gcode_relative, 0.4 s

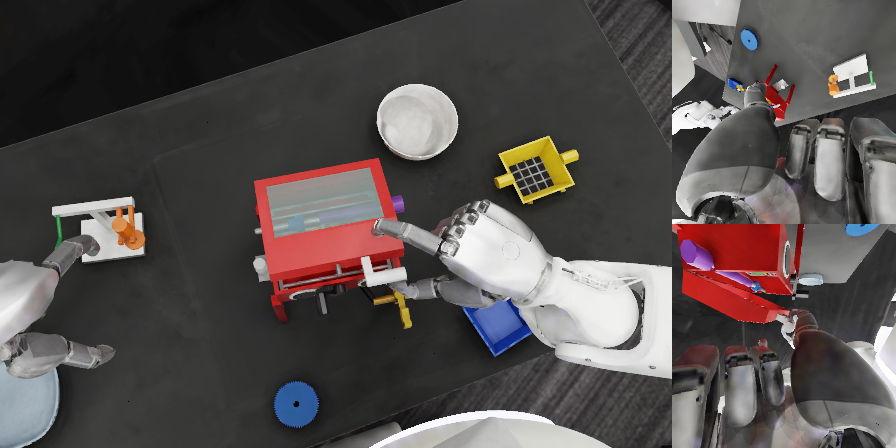R 389 -80 235, 51 67 -53, -71 -2 -71, 60, tips -58 -60 201, -54 -128 201, -24 -75 100, -4 -78 94, 14 -85 84. L 440 250 280, -2 -21 -98, 99 -11 0, 96, tips -63 45 199, -65 159 197, -22 76 100, -2 78 94, 15 87 84. Camera 225 53 964, 29 -11 -95, -37 -93 0

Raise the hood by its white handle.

T1 G91 G1 X22.6 Y-5.4 Z42.4 A-1.0 B-0.1 C-3.4 S62.4
